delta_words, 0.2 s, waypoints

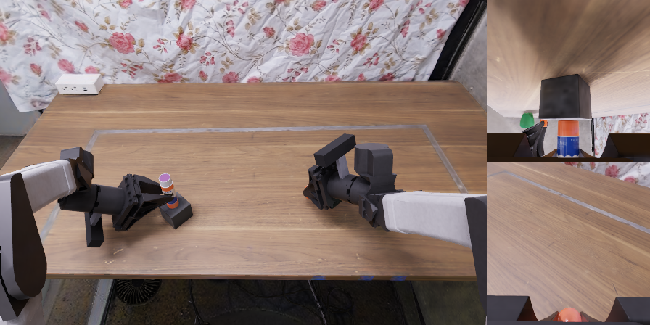R 152 590 455, -55 48 68, 78 0 63, 23. L -178 548 420, 71 64 30, -38 -1 92, 23. Camera 643, -1 73 68, 100 1 0

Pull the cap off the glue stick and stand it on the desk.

R right 9 down 14 near 3 ccw 1 close 23 L right 0 tipaway 0 close 23
